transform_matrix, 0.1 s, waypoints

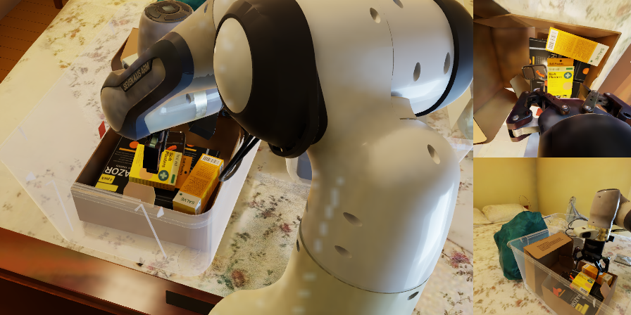R 383 398 162, 1 18 -98, -97 -23 -5, 88. Camera -208 9 936, 62 23 -75, 36 -93 0
matrix: 0.231 -0.973 0.013 0.383 -0.958 -0.225 0.175 0.398 -0.168 -0.053 -0.984 0.162; gripper: 0.088

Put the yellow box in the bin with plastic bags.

matrix: 0.231 -0.973 0.014 0.383 -0.958 -0.225 0.179 0.400 -0.171 -0.055 -0.984 0.161; gripper: 0.087
